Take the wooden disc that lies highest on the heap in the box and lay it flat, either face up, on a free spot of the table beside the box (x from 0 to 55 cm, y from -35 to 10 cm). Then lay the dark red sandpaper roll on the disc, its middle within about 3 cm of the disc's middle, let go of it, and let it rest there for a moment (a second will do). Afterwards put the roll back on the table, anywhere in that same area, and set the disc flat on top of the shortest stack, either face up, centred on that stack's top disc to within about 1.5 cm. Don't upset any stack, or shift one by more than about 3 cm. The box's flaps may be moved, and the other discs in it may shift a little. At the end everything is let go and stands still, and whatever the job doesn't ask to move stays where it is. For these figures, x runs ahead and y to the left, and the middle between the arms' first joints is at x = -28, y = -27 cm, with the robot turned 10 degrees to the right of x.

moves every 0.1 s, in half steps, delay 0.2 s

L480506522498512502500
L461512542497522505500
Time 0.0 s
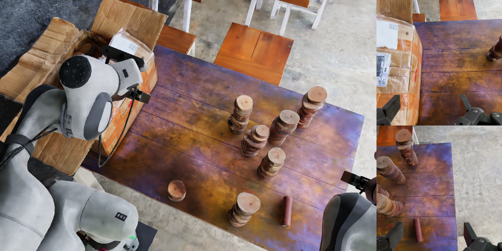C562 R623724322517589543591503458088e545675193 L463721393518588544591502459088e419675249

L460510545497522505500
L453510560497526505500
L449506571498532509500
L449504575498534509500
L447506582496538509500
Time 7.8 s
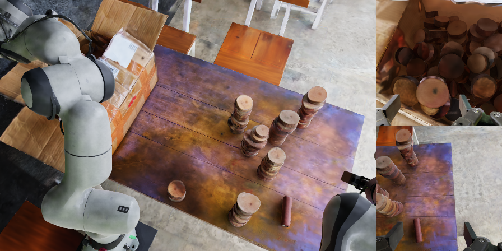C562 R623724322517589543591503458088e545675193 L392762464548587511491517402088e434674366

L493536505506496497500
L494528503
L496522503
L499518504
L501516504
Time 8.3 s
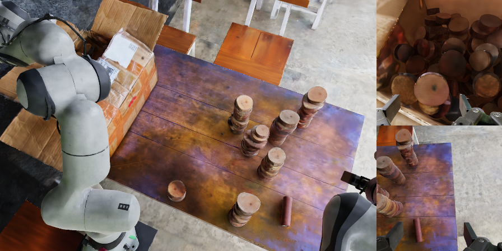C562 R623724322517589543591503458088e545675193 L390766465550586513493519402088e431675367

L500514502
L502508500
hold
hold
hold
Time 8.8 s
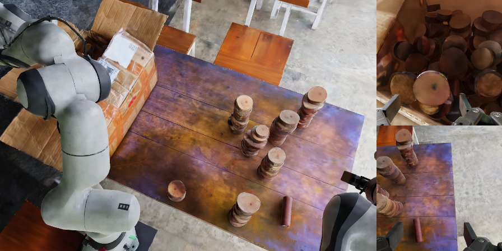C562 R623724322517589543591503458088e545675193 L390768465549586514493520402088e431675367

hold
hold
hold
hold
hold
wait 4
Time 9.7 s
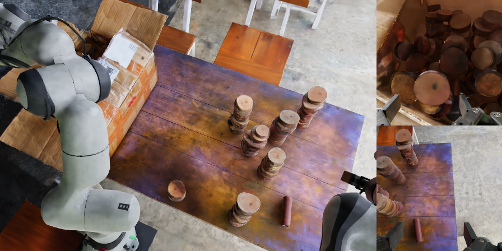C562 R623724322517589543591503458088e545675193 L390768465549586515493521402088e431675367

hold
L508514500
L515526503
L524542508
L529552513
L527554513
L521552512e500510508
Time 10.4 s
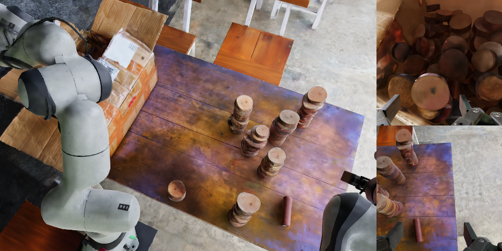C562 R623724322517589543591503458088e545675193 L393771465550586515493521402088e432675367

L508540511e495510507
L500526508
L489514504
L484508501
L482506501
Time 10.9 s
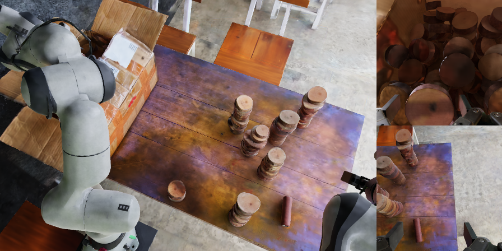C562 R623724322517589543591503458088e545675193 L398778467550585515493521402088e434676367

L484506501
L488506502
L491504504
L495504505499502504460
L495502505499502504460
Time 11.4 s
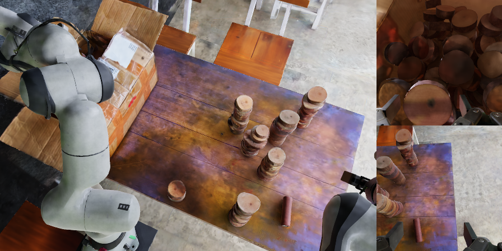C562 R623724322517589543591503458088e545675193 L397778466550585516494521402088e433676367

L496504503499502504460
L496504501498502502460
L496506499498502502460
L498504498498500500460
L498504498498500500460
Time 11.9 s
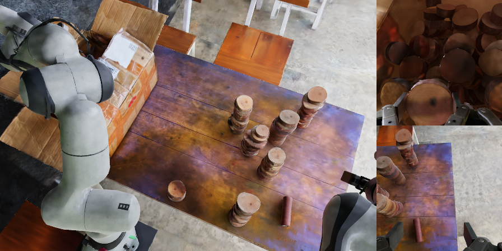C562 R623724322517589543591503458088e545675193 L397778467549586516493522403068e432676368

L499504496
L501504496
L501504496
L501504496
L501478496
L501454496
L502418498
L504384499
L508396498
